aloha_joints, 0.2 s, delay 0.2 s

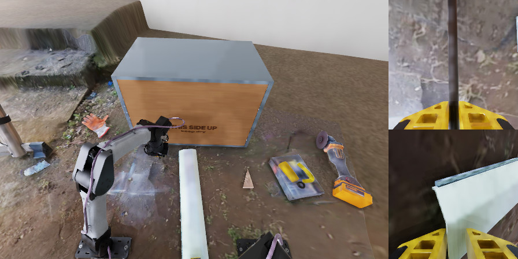R joints 122 111 64 -64 37 34, -49 -48 26, 67 6 -74, 74 8 67, 16. L joints -26 116 94 -60 -5 -22, 383 136 81, 18 2 -98, -6 -100 -3, 8. Camera -100 -41 807, 67 1 -74, 1 -100 0
[-0.459, 2.023, 1.646, -1.045, -0.092, -0.391, 0.09, 2.137, 1.945, 1.109, -1.115, 0.641, 0.589, 0.17]

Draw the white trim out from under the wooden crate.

[-0.459, 2.019, 1.645, -1.028, -0.096, -0.395, 0.00, 2.224, 1.950, 1.155, -1.144, 0.508, 0.675, 0.00]
